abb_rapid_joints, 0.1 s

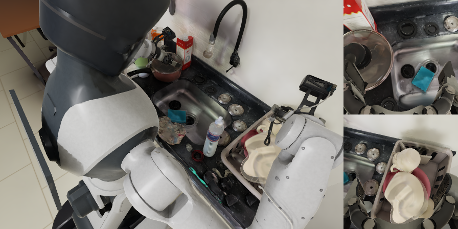R joints -59 -25 104 -121 -15 12 79, 459 -349 325, 80 23 -56, 27 -96 -1, 121. L joints 70 -55 -85 -136 57 22 -81, 455 235 207, 80 -13 -58, -15 -99 1, 121. Camera -55 -353 777, 39 45 -81, 77 -64 1
T_ROB_R: MoveAbsJ [-58.6,-24.5,103.6,-121.0,-14.9,11.9,78.6], vmax, fine, tool0;
T_ROB_R: g_MoveTo 120.6;
T_ROB_L: MoveAbsJ [69.7,-54.9,-85.5,-135.7,57.3,22.0,-80.8], vmax, fine, tool0;
T_ROB_L: g_MoveTo 120.6;

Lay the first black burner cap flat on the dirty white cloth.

T_ROB_L: MoveAbsJ [70.5,-54.2,-86.4,-135.8,55.7,20.3,-81.1], vmax, fine, tool0;
T_ROB_L: g_MoveTo 81.1;
